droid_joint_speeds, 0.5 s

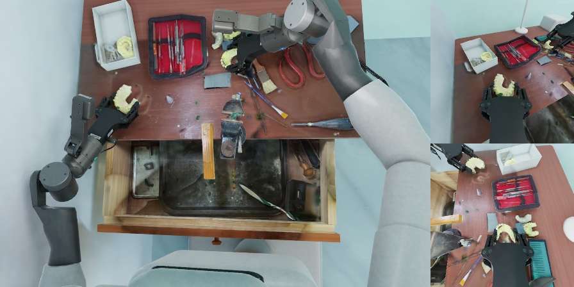R joints 59 16 -58 -58 9 27 65, 522 24 50, 4 65 -76, 100 -6 0, 45. L joints 27 26 -19 -116 -17 30 -31, 420 294 44, 81 -33 -49, -38 -92 0, 57. Camera 166 -68 952, 16 14 -98, 1 -99 -14

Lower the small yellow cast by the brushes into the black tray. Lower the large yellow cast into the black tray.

[-0.16, 0.26, 0.08, -0.37, 0.06, 0.16, -0.09, 0.44, 0.15, -0.01, -0.07, -0.11, -0.01, -0.02, -0.05, 0.37]
